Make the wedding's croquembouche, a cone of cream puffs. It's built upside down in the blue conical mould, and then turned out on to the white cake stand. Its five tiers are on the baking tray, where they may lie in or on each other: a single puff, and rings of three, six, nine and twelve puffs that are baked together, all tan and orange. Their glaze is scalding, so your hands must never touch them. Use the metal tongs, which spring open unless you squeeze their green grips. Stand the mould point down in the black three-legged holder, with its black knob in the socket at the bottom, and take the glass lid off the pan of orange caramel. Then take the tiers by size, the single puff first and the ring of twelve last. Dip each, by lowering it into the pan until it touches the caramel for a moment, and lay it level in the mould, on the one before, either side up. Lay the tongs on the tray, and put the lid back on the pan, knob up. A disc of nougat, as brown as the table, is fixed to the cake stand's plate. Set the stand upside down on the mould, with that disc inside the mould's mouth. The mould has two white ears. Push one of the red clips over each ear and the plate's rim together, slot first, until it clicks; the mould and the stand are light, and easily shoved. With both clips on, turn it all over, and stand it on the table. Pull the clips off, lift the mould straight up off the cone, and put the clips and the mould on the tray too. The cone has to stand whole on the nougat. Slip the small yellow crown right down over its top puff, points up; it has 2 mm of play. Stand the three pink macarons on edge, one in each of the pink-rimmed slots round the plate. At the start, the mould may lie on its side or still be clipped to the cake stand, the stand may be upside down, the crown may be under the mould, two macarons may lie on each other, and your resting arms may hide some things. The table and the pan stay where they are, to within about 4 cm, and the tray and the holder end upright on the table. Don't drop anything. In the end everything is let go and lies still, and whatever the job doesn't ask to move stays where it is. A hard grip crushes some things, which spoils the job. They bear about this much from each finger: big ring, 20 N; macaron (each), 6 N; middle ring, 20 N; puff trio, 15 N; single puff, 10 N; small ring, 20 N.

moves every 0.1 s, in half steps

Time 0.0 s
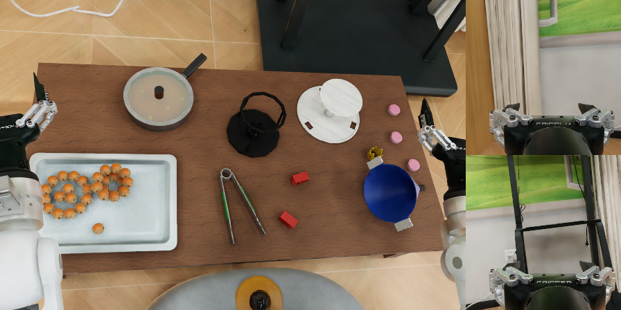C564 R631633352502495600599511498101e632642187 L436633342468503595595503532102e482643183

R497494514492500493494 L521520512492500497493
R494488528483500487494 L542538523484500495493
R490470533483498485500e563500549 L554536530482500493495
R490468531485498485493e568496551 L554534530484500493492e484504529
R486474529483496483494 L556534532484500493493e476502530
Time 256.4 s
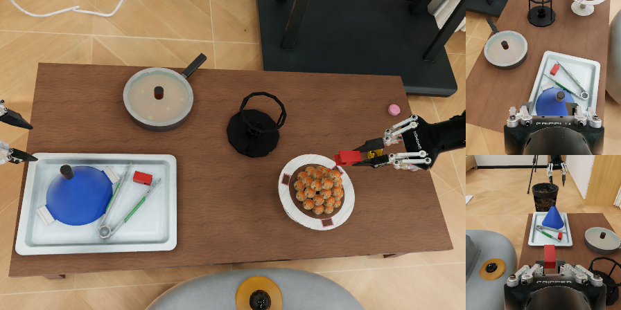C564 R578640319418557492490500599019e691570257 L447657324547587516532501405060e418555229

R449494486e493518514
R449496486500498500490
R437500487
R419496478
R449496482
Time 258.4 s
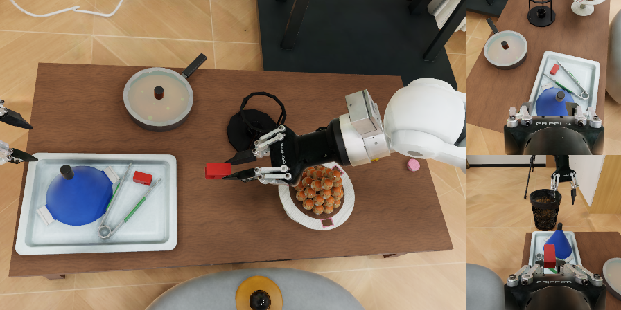C564 R522642309420559493492500600019e668585286 L447657324547587516532501405060e418555229

R439522482
R441536488500500498490
R453536487e458510529
R461542485e462508523
R467558492
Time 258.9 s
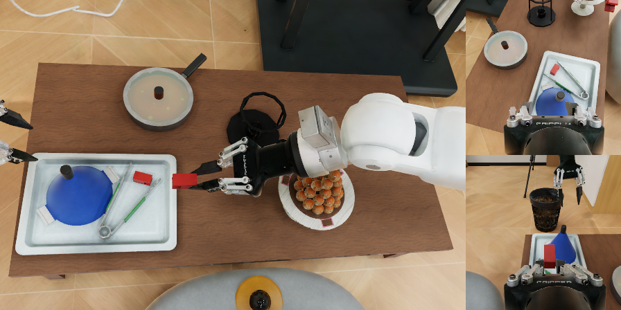C564 R510650307420559494492499600019e657590292 L447657324547587516532501405060e418555229

R469556490
R475560490
R478566492500500498490
R483576491
R487546491
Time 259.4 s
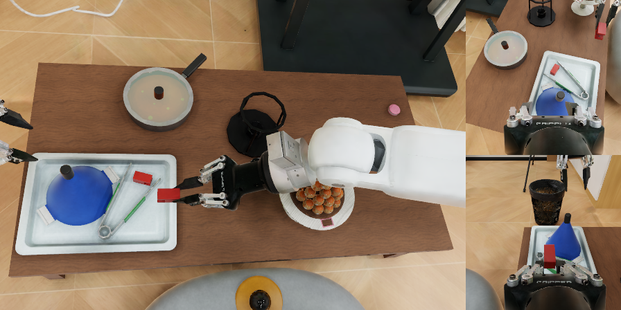C564 R505666306420560494492499600019e650597293 L447657324547587516532501405060e418555229

R488546495
R482558497
R481576491498502498490
R489548491
R486546493
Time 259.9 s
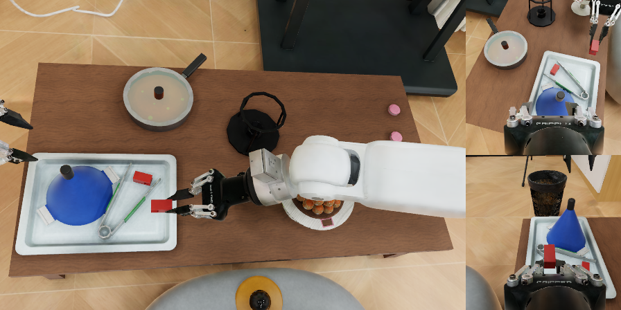C564 R502679305421561494493500600019e645603293 L447657324547587516532501405060e418555229

R482558497
R483570491
R488548493
R490540495
R488536497
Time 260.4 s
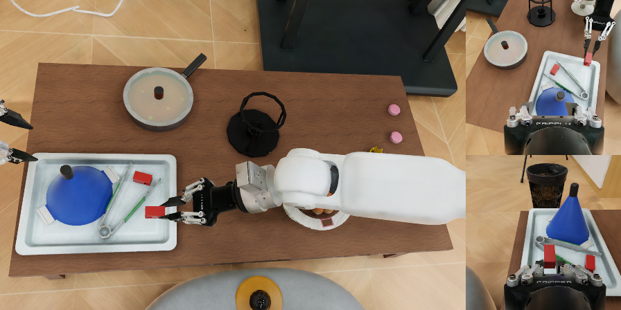C564 R499691305421561495493500600019e640609292 L447657324547587516532501405060e418555229

R490536493500500498490
R490528495e487522491
R490522495e489522491
R492516495
R492512497
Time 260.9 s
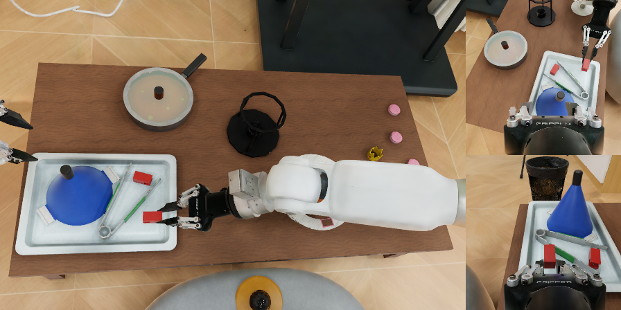C564 R498697305421562495493500600019e637613291 L447657324547587516532501405060e418555229

R492512497
R492514495
R492516493
R494510494
R496502496
